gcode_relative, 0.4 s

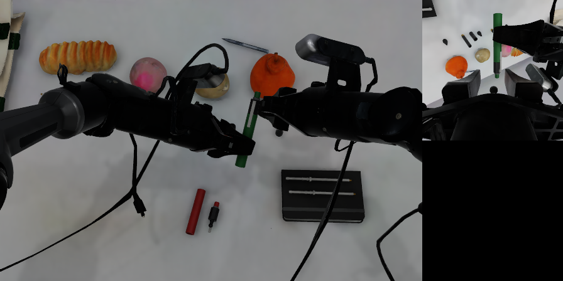R 342 -73 233, 46 51 -73, -10 84 53, 39. L 318 -22 174, 0 -82 -57, 58 46 -67, 15. Camera -1 6 841, 44 2 -90, 0 -100 -3

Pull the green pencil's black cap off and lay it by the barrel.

T1 G91 G1 X-0.6 Y1.1 Z-0.2 A0.2 B0.1 C0.1 S39.7
T2 G91 G1 X0.3 Y-0.2 Z0.1 A0.0 B0.1 C-0.1 S0.0
